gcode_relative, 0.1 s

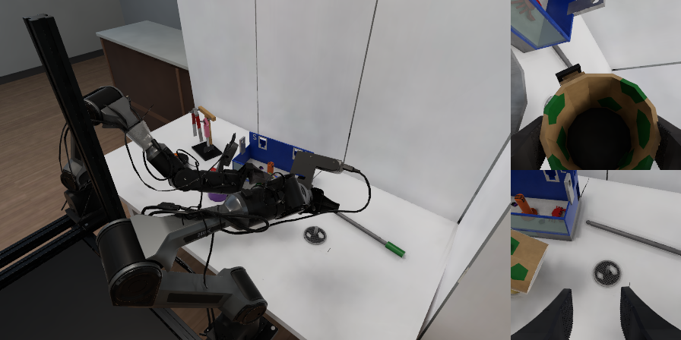R 241 -291 251, 72 20 -67, 26 -97 -1, 38. L 282 -139 170, 75 -57 -32, 10 -39 92, 78. Camera -252 -534 764, 61 48 -63, 62 -78 0

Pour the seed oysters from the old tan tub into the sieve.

T1 G91 G1 X0.0 Y0.0 Z0.0 A0.0 B0.0 C0.0 S37.9
T2 G91 G1 X-4.9 Y-0.4 Z1.5 A4.9 B-3.0 C-4.4 S36.7
